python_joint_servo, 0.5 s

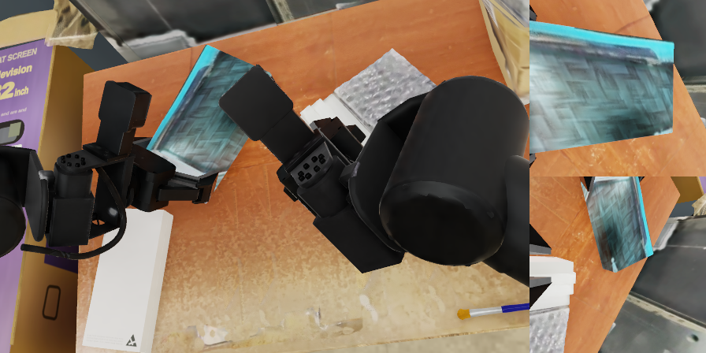R joints -14 -45 29 -137 -79 66 -50, 381 -115 130, 63 26 -73, 51 -85 14, 22. L joints -45 45 -70 -106 76 44 30, 441 78 18, 46 -34 -82, -60 -80 -1, 107. Camera 106 -225 739, 36 25 -90, -8 -95 -29
right.servo_j([-0.248, -0.785, 0.502, -2.382, -1.374, 1.147, -0.864])
right.gripper.move(0.022)
left.servo_j([-0.790, 0.782, -1.226, -1.852, 1.334, 0.773, 0.519])
left.gripper.move(0.107)

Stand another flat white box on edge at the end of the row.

right.gripper.move(0.021)
left.servo_j([-0.796, 0.819, -1.150, -1.947, 1.451, 0.851, 0.611])
